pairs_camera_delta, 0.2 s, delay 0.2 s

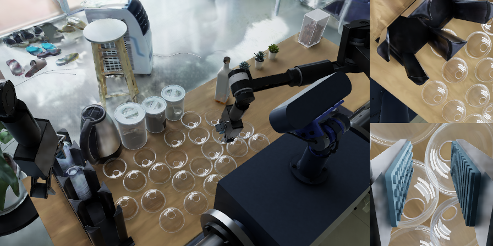R 158 52 1300, -8 37 93, -21 -92 34, 25. L -320 130 793, -11 49 87, 9 -86 50, 84. Camera 1114, 0 -67 -74

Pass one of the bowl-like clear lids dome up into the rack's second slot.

R: position x=+14 y=+9 z=+20 rotation rx=-0.1 ry=+0.0 rz=+0.0 grip=-6 | L: position x=+17 y=+5 z=+18 rotation rx=-0.3 ry=+0.8 rz=-10.9
